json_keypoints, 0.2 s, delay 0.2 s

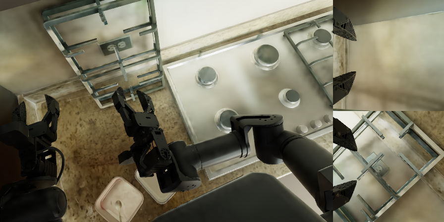R 467 39 230, 98 0 -21, 15 71 69, 65. L 550 333 205, 97 4 -23, 4 -100 -4, 67. Camera 170 26 812, 30 -11 -95, -35 -94 0
{"right": {"points": [349.4, 39.2, 255.3, 460.5, 9.0, 200.9, 473.0, 69.6, 259.7]}, "left": {"points": [433.2, 328.1, 231.9, 551.5, 290.1, 203.1, 548.5, 376.5, 206.3]}}

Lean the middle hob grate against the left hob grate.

{"done": true}
